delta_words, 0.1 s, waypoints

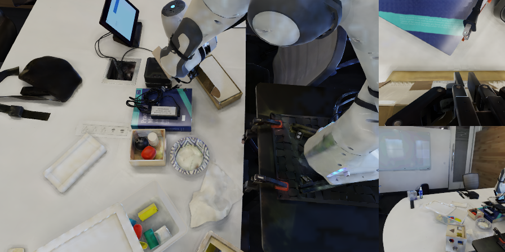R 6 789 635, 14 99 8, -48 0 88, 13. Camera 914, 0 89 46, 100 0 0

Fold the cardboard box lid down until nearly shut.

R right 66 up 12 away 29 tipnear 4 tipleft 6 open 1
